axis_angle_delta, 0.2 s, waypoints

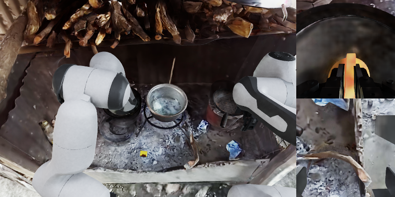R 328 -306 452, -3 -1 -100, -100 -1 3, 85. L 625 288 204, 61 -15 -78, -23 -97 0, 10. Camera -123 55 1099, 64 5 -76, 8 -100 0

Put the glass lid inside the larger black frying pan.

left position: 0.3 -0.3 -0.8; rotation: -0.12 -0.92 -0.36 1.5; gripper: 0.0
